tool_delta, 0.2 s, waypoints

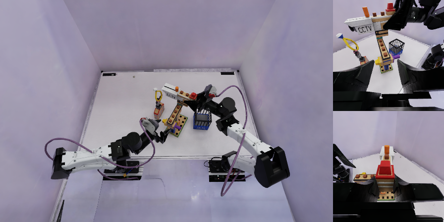R 100 663 464, -87 -13 47, 48 1 88, 31. L -25 701 333, 70 1 71, 71 1 -70, 70. Camera 953, -2 86 51, 100 2 0

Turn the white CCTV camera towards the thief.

R472497495502484504469 L500500500500500500501
